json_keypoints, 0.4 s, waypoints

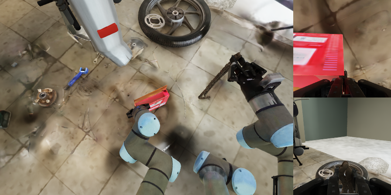R 466 -400 488, 96 -22 -18, -23 -97 0, 24. L 520 14 187, 50 3 -87, -7 100 0, 1. Camera 300 43 971, 30 -13 -94, -38 -92 0
{"right": {"points": [351.2, -373.3, 509.5, 471.2, -378.3, 488.1, 461.3, -421.5, 488.2]}, "left": {"points": [459.9, 10.2, 290.9, 518.8, 24.6, 186.8, 520.2, 3.5, 186.9]}}

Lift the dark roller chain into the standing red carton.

{"right": {"points": [365.6, -357.4, 580.1, 485.6, -348.6, 577.8, 485.3, -367.9, 572.5]}, "left": {"points": [459.2, 1.6, 273.4, 517.9, 16.3, 169.3, 519.6, -3.6, 169.4]}}
